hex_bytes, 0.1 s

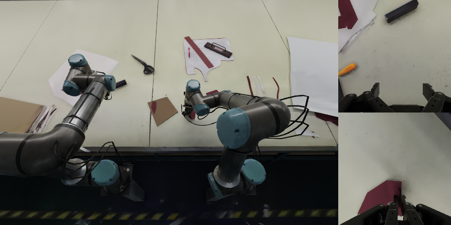R 121 1039 615, 0 100 1, -69 0 -72, 8. L -434 877 633, 0 100 0, 100 0 1, 88. Camera 1083, -1 85 52, 100 1 0

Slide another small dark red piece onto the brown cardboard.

7678E77FE80080090AFFF80080080080080080000D
